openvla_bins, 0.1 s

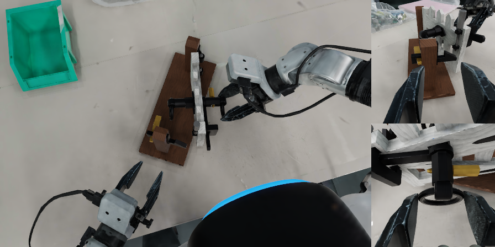R 75 -33 628, -74 39 54, -4 -83 55, 46. L -63 84 544, 46 -79 41, 89 44 -13, 33. Camera 675, 0 -28 -96

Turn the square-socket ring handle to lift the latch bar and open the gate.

124 130 127 129 131 138 0 128 128 128 128 128 128 107
